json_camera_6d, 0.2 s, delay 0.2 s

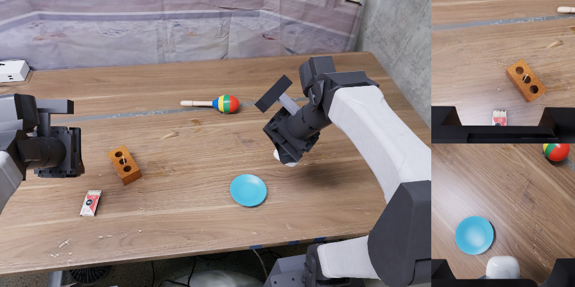R 172 26 695, -34 33 88, 62 -63 47, 41. L -315 61 664, 1 1 100, 100 1 -1, 32. Camera 699, 1 -63 -78
{"right": {"position": [0.172, 0.026, 0.695], "rotation": [-0.710, -0.705, -0.005, 0.619, -0.626, 0.474], "gripper": 0.041}, "left": {"position": [-0.315, 0.061, 0.664], "rotation": [0.010, -1.000, 0.006, 1.000, 0.010, -0.010], "gripper": 0.032}}

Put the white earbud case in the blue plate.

{"right": {"position": [0.112, 0.084, 0.718], "rotation": [-0.772, -0.635, -0.030, 0.520, -0.658, 0.544], "gripper": 0.036}, "left": {"position": [-0.315, 0.061, 0.664], "rotation": [0.010, -1.000, 0.006, 1.000, 0.010, -0.011], "gripper": 0.032}}
